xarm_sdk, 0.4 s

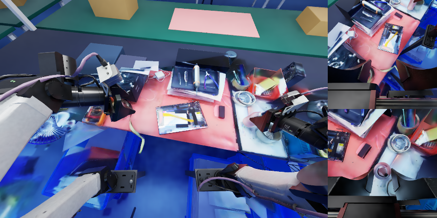R 239 -418 89, 81 23 -53, 28 -96 1, 53. L 264 135 195, 36 -80 -48, -91 -42 2, 80. Camera 44 5 542, 48 0 -88, -2 -100 -1
right.set_servo_cartesian([239.2, -418.2, 88.7, 179.4, -57.8, 16.7])
right.set_gripper_position(517)
left.set_servo_cartesian([264.3, 134.7, 194.7, 177.5, -61.3, -63.2])
left.set_gripper_position(785)

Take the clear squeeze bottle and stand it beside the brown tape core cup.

right.set_servo_cartesian([236.4, -423.0, 81.8, 180.4, -57.6, 15.3])
right.set_gripper_position(123)
left.set_servo_cartesian([264.2, 134.6, 194.7, 177.5, -61.3, -63.2])
left.set_gripper_position(778)
